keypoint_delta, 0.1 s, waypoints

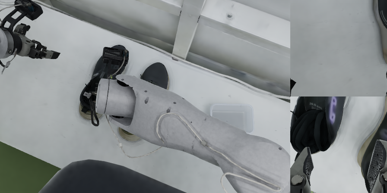R -93 878 235, -17 93 32, 98 20 -7, 67. L -302 840 370, 34 86 37, 82 -9 -56, 111. Camera 1022, 0 97 25, 100 0 0

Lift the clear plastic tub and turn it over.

R539498493502503505512498505 L501500501503500498494501501
